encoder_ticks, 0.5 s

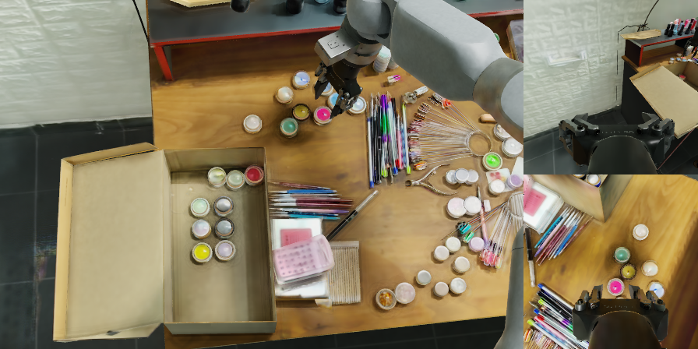R joints -153 -70 83 52 39 5 -66, 594 -156 59, -9 22 -97, 93 37 0, 49. L joints 135 -41 -113 -91 -39 22 75, 296 595 266, 72 -37 -59, -46 -89 -1, 102. Camera 94 63 1201, 32 -6 -95, -18 -98 0
308,1250,2989,2636,2494,2101,1302,49,3585,1581,767,1010,1608,2304,2906,102

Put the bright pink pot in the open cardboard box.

291,1243,2985,2615,2495,2108,1310,49,3585,1581,767,1010,1608,2304,2906,102
